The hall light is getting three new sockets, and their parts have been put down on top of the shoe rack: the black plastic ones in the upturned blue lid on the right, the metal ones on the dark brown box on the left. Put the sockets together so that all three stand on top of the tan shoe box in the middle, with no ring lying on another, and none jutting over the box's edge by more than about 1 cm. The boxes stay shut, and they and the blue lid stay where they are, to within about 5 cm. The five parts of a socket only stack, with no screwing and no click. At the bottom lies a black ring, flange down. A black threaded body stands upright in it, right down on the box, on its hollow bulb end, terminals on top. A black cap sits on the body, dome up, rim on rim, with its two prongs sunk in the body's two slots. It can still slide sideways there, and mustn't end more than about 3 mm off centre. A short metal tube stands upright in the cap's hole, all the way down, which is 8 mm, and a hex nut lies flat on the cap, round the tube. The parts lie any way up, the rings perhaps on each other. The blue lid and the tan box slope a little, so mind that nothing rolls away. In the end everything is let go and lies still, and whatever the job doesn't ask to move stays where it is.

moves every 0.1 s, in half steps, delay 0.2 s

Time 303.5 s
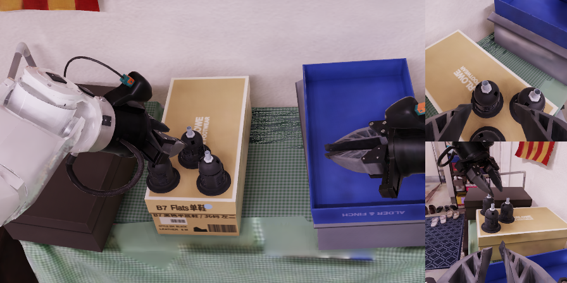C551 R513682392410534527529500596015e597646301 L459689411552577538561497421051e417616311

L495510509498506502500
L497508510496508502500
L499508512496510502500
L497510512496510502500
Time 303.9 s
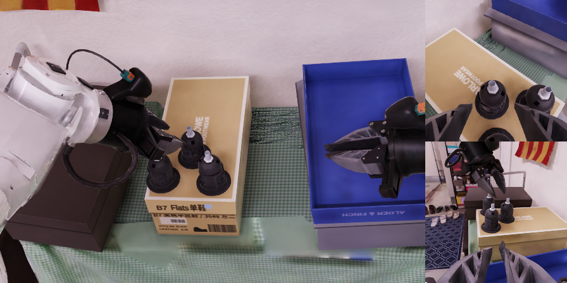C551 R513682392410534527529500596015e597646301 L458691413553578533556496417051e420620316

L497508508498506500500
L498506504
hold
hold
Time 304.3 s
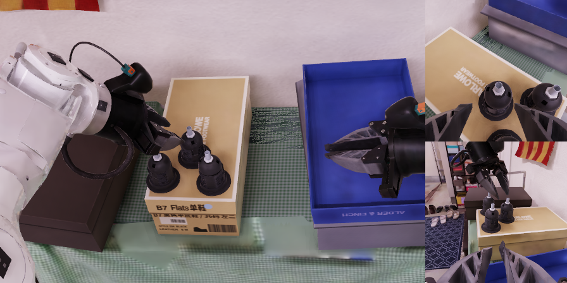C551 R513682392410534527529500596015e597646301 L458692415554579529552496415051e423624319

hold
L506508503
L513516507
L519524506
L517524506
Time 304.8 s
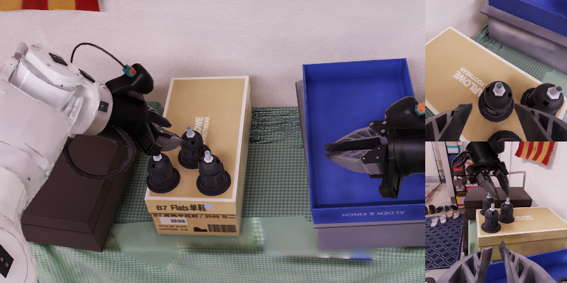C551 R513682392410534527529500596015e597646301 L459694415555579529552495415051e424625320

L515520507
L507512505
L506510503
L507510505
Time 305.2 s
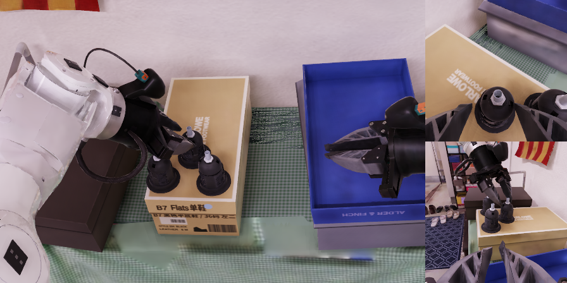C551 R513682392410534527529500596015e597646301 L462697417554579529552495415051e426627322

L509512505
L506510503
L506510503
L506510503
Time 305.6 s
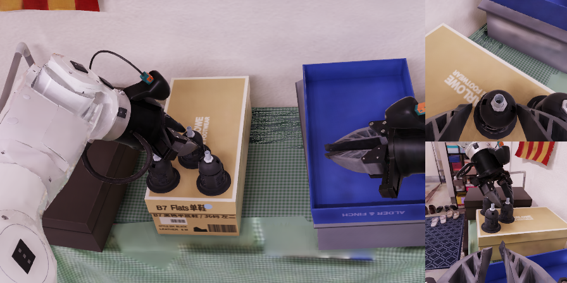C551 R513682392410534527529500596015e597646301 L463699417554579529552495415051e427628322

L504506504500500500479
L502502502500500500479
L502500500500500500489
L502500500500500500492
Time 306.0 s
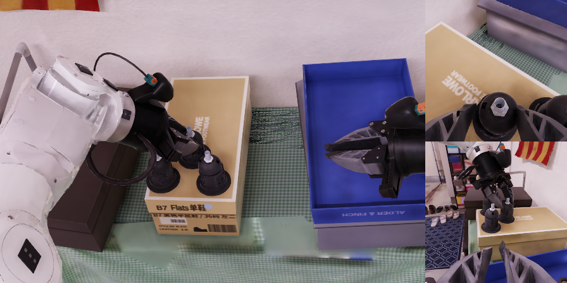C551 R513682392410534527529500596015e597646301 L464701418554579529552496415039e427629323

L500498500500500500493
L500498500500500500493
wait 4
L500500500500500500514
L500500500500500500506
hold
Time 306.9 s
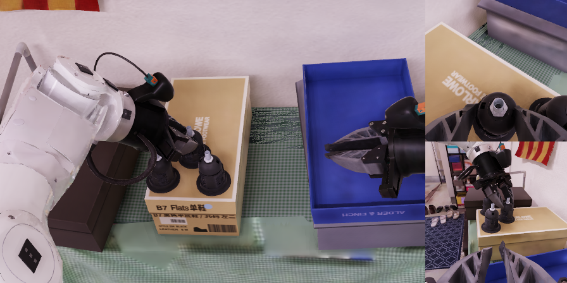C551 R513682392410534527529500596015e597646301 L464701418554579529552495415042e427629323

hold
hold
hold
hold
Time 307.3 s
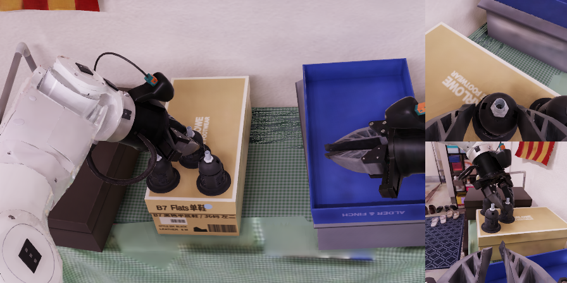C551 R513682392410534527529500596015e597646301 L464701418554579529552495415044e427629323

L500496500
L500492498
L498488498
L496488498
L496490498
L494490499
L494494499498498500481
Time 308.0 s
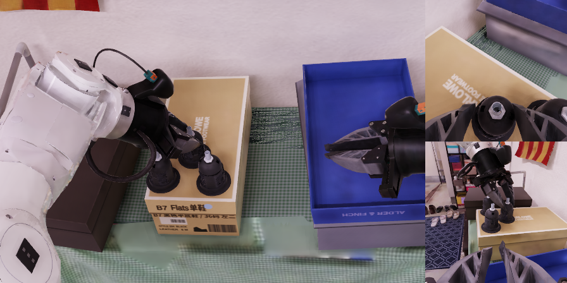C551 R513682392410534527529500596015e597646301 L464698418555578529552496415044e427628323

L494498499500498500481
L496500500500500500490
L496500500500500500492
L496502500500500502492
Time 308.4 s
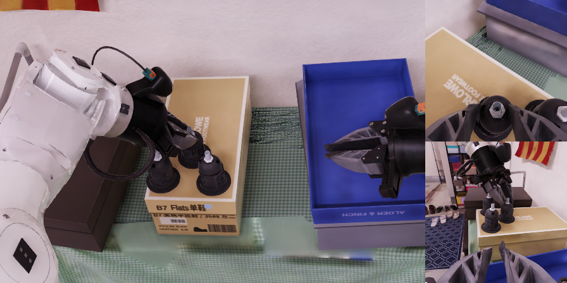C551 R513682392410534527529500596015e597646301 L464697417555579529552495415034e427627322

L498504500500500502492
hold
hold
hold
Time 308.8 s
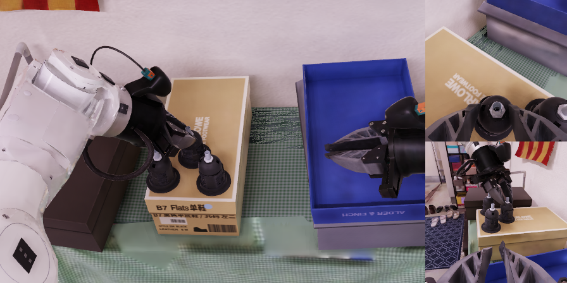C551 R513682392410534527529500596015e597646301 L464697417554579529552495415034e427628323

hold
L498500500500506500490
L498500500500510498490
L498502500500512498490
L500504500500512500490
L500504502500506500490
hold
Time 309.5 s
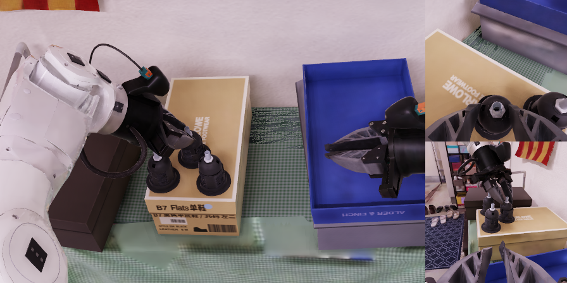C551 R513682392410534527529500596015e597646301 L463697417557578524545495411034e429631324

L502500502
L502500502
L502500502
L500500502
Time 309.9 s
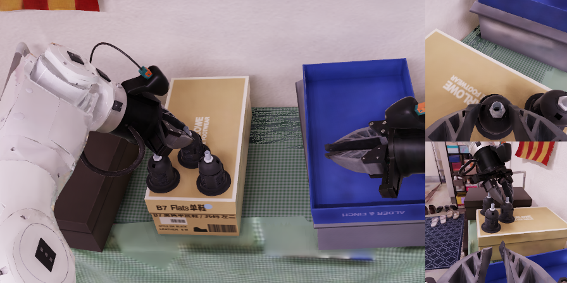C551 R513682392410534527529500596015e597646301 L463697418557579524545495411034e430632325

L500500504
hold
hold
hold
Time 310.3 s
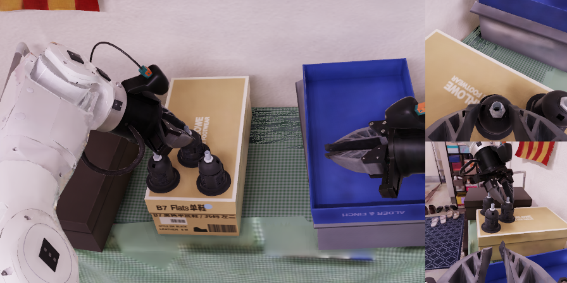C551 R513682392410534527529500596015e597646301 L463698418557579524544495411034e430633325

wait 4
L502500500500496500490
L502500500500490502490
L500500498500488502490
L500498498500488500490
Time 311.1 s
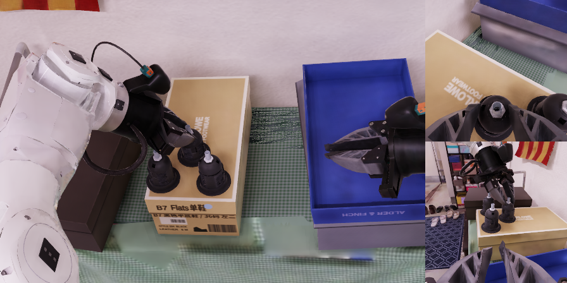C551 R513682392410534527529500596015e597646301 L463698419556579526547495412034e430632325

L498498498500492500490
hold
hold
L496500502
